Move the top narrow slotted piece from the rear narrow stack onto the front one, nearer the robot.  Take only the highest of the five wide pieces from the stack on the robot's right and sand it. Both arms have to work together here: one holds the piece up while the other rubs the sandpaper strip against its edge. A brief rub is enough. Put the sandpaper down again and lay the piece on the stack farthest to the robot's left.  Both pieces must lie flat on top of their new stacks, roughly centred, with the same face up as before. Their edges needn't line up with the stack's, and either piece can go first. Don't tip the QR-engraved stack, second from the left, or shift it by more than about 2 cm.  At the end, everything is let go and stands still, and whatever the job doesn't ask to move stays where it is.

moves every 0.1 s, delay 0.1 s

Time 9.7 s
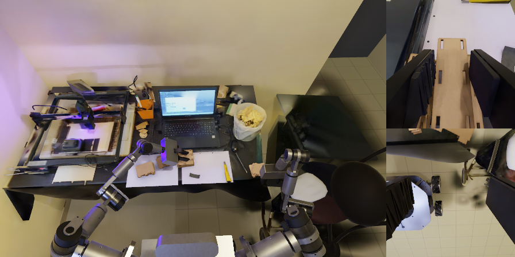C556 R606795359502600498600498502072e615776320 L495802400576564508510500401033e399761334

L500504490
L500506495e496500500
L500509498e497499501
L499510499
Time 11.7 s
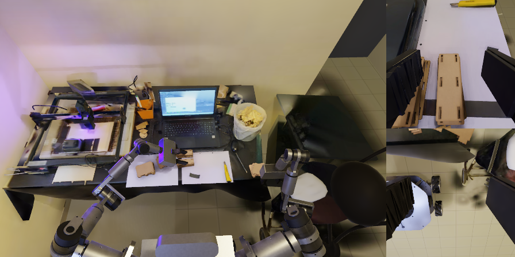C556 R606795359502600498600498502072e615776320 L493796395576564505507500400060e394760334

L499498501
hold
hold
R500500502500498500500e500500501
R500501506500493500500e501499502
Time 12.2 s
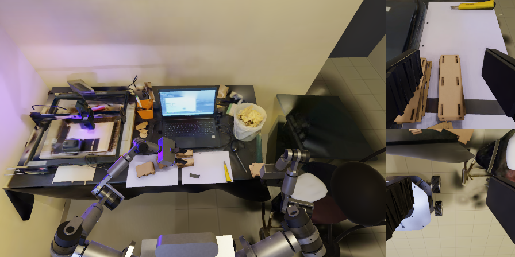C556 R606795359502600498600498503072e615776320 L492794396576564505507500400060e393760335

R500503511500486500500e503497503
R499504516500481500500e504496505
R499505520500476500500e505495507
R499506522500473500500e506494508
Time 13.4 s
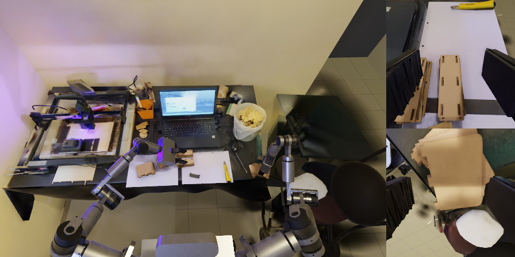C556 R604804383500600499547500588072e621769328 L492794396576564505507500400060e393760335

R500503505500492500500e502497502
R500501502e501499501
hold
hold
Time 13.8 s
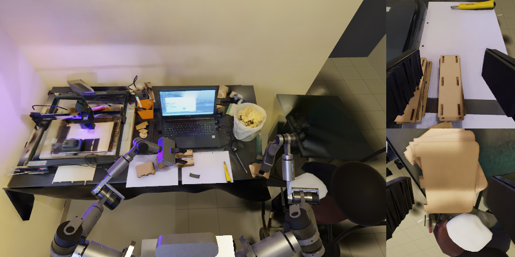C556 R604805385500600500538500593072e622768329 L492794396576564505507500400060e393760335

hold
hold
R502504502499500501488
R503507504498500501488
R503507504
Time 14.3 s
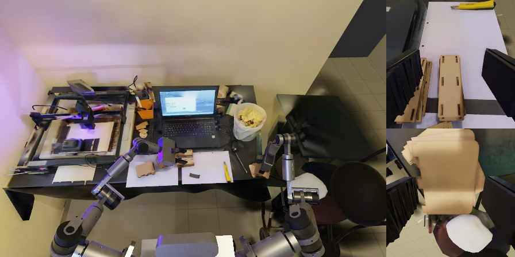C556 R605806385500600498537502593062e622768329 L492794396576564505507500400060e393760335

R502504502
R503504502499500501488
R503505503498500501488
R503505503
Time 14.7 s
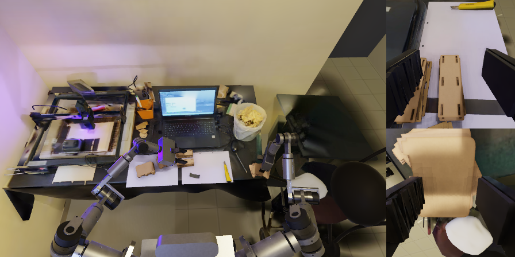C556 R606808387499600497537503593050e622768330 L492794396576564505507500400060e393760335

R502505503
R502504502499500500500
R502503501
R501502501499500501488
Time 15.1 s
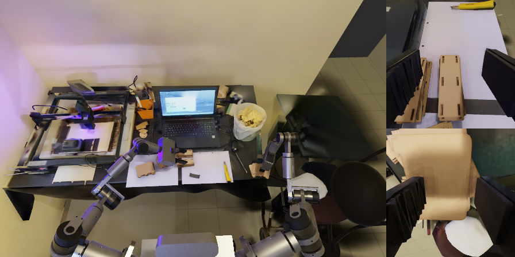C556 R607810388498600495538505593049e622767330 L492794396576564505507500400060e393760335

R501503501499500501488
R502503502
R502503502
R501503501
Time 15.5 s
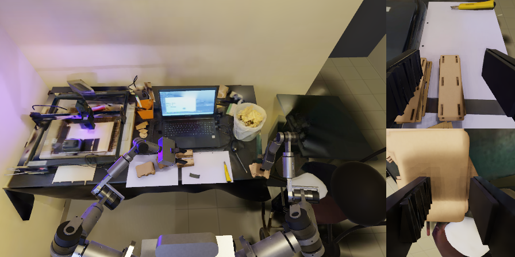C556 R607811389498600494537506593037e622767331 L492794396576564505507500400060e393760335

R501502501
R501502501499500500500
R501502501
R501501501
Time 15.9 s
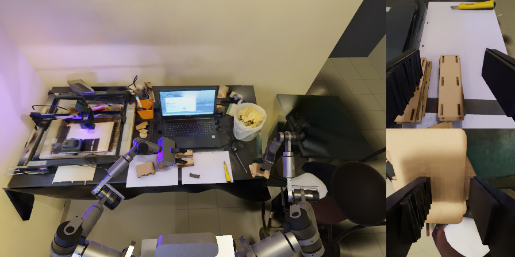C556 R608812389498600494538507592037e622766331 L492794396576564505507500400060e393760335

R501502501
hold
R500501500
R500502500
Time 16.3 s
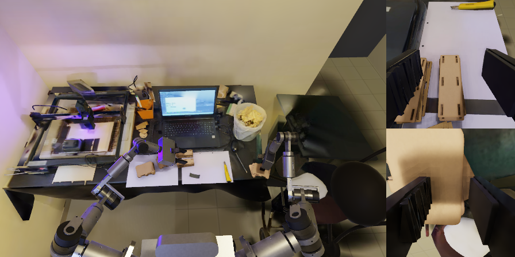C556 R608813390498600494538507592037e622766331 L492794396576564505507500400060e393760335

R500502500
R500502499
R500503500
R501503500
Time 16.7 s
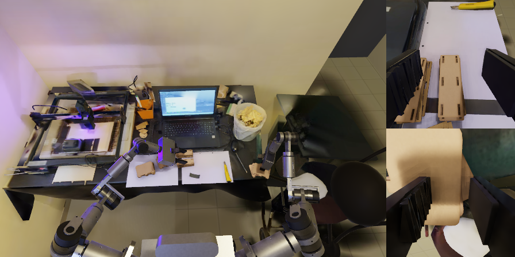C556 R608813390498600494538506592037e622766331 L492794396576564505507500400060e393760335

hold
hold
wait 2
L498497498496496498500
R500501500 L495494496492493497500
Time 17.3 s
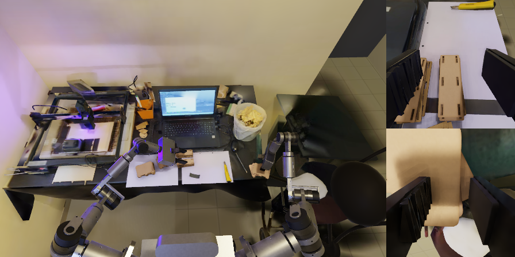C556 R609814390498600494538506592037e622767331 L492793396577564506508499400060e393760335

L493493495489491496500
L493492495488489495500
R498500496 L492492494488489494500
R496500492 L492493494487489494500
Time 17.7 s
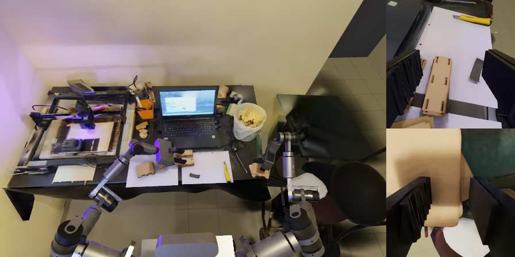C556 R609814390498600494538506592037e622767330 L490790393581559507522482404060e389763332

R496501491 L492493495487489495500
R496501491 L492492495488490495500
R496500491 L493493495489490495500
R496500491 L493494495489490495500
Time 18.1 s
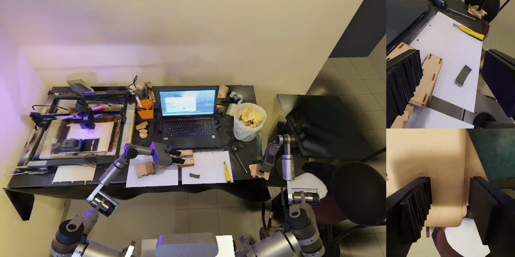C556 R607814387498600495537505593037e622769328 L487786391584553510534462414060e385767327

R496501491 L493494495488490495500
R496501491 L493495495488490495500
R498494495503500499500 L494496495491492496500
R500488499506500497500 L495497496492493497500
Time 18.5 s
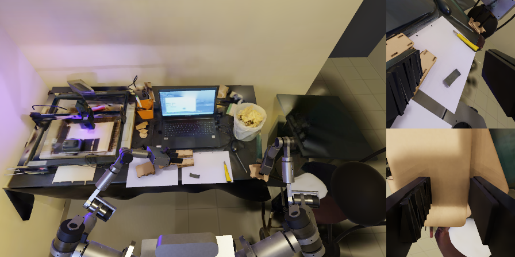C556 R606814383499600496537505593037e622771325 L484784389587548514542445428060e382771322

R501488500507500497500 L496497497493494497500
R500491500511500495500 L496497497492493496500
R500493499515500493500 L495496496490492496500
R500495497517500492500 L494497495490492496500
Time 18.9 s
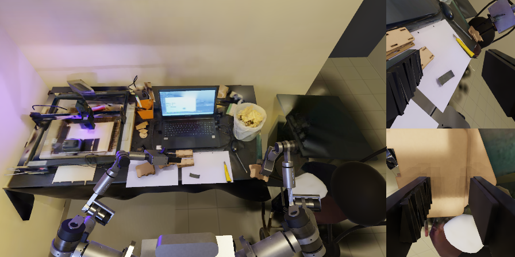C556 R605809383504599510537489592037e624773321 L482782388587545518546435440060e381774318

R499497496516500492500 L494497496490491496500
R499500496515499493500 L495497496490491496500
R499500497516499493500 L495497496491492496500
R499501495516500493494 L495498497491492496500
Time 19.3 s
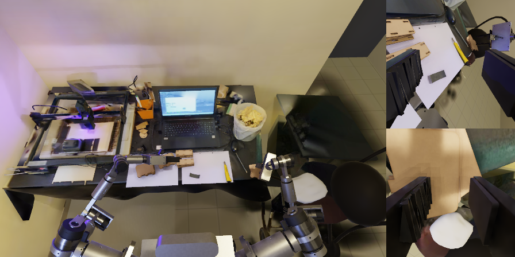C556 R605808382514593535534462586037e626779308 L480781386588542523548424457060e380777313

R499501495516500493494 L495498497490492496500
R499501494515500492500 L496498496491493496500
R499501493515500492500 L496498497492493496500
R499501492516500493500 L496498497492493496500
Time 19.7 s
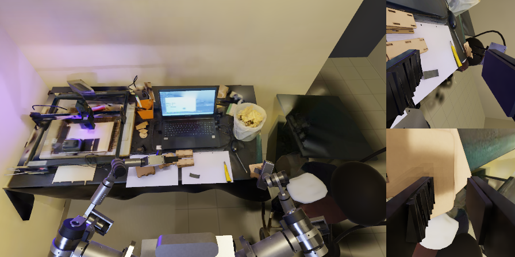C556 R605807381523579557529439574031e629782292 L478779385588540527547416473060e380780308

R499502491516500493500 L496498497492493497500
R498504490515501492495e490504454 L496499497492493497500
R498503493508501495495e485505468 L498499498496496498500
R499503495
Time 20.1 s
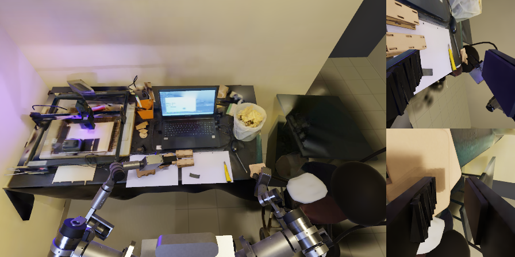C556 R604808379530561573522421557027e630783276 L476779384587538532544411487060e381782304

hold
hold
hold
R498501496505499498489
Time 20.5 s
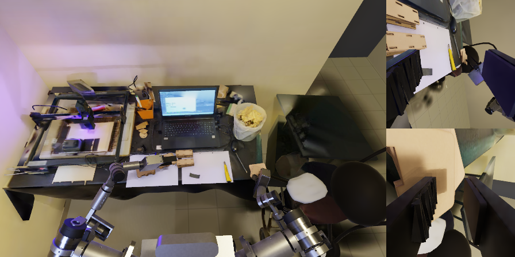C556 R604808378530561573523421556027e628784273 L476779383587538532544411487060e381782303

R495503492509497496489
R494504487511498495500
R495501487513500494500
R494501487514500493500
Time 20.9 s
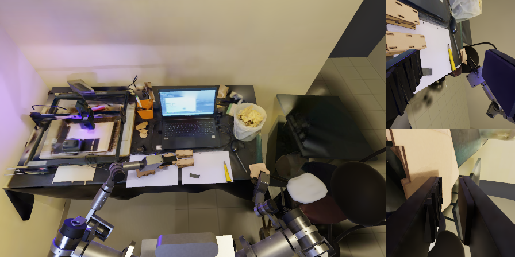C556 R603808375532546583517411543016e629782264 L476779383587538532544411487060e381782303

R493501487515500492500
R495502491509499495500
R495505492507499497500
R496505491510500496500
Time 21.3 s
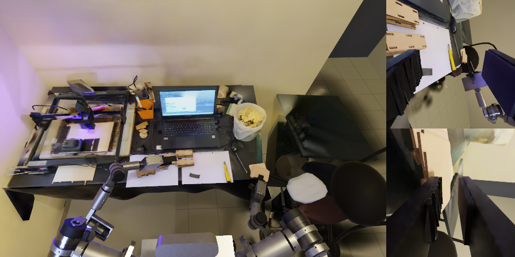C556 R600808371535527590510404526016e626781255 L476779383587538532544411487060e381782303

R494507491508500496500e491501491
R495508494508500496500e491502497
R496510495509500495500
R498507501506499497500
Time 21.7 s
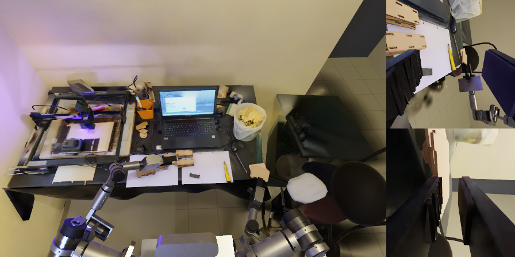C556 R599811368536512593504401512016e624782253 L476779383587538532544411487060e381782303

R501503507
R504500508
R504500507
R503500507
